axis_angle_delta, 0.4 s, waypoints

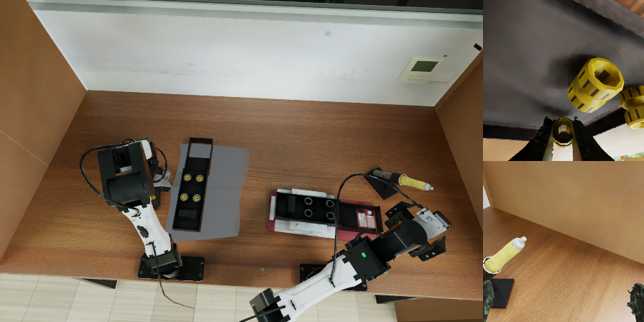R 114 -443 247, 49 -85 -21, -86 -50 1, 93. L 224 411 21, -33 36 -88, -82 -57 7, 15. Camera -145 38 925, 52 1 -85, 5 -100 2

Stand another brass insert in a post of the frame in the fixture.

right position: 0.0 0.0 0.0; gripper: 9.4
left position: 0.5 -12.4 8.1; rotation: -0.79 -0.60 -0.11 16.2; gripper: 0.0
